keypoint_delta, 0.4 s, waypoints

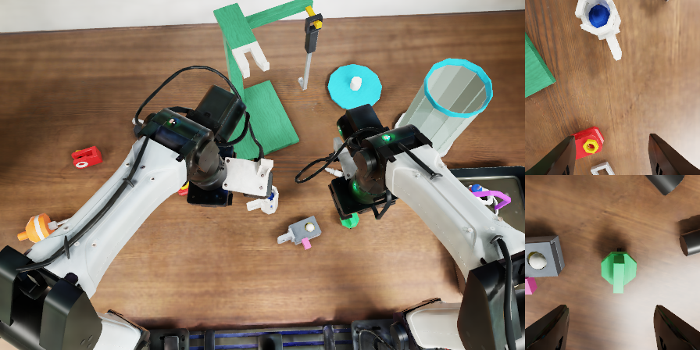R 162 785 245, -3 100 0, 95 3 32, 54. L -81 729 261, 12 99 9, -7 10 -99, 47. Camera 890, -1 93 36, 100 1 0

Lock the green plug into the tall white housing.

R501506497508503498508499498 L501499501499501496501499504
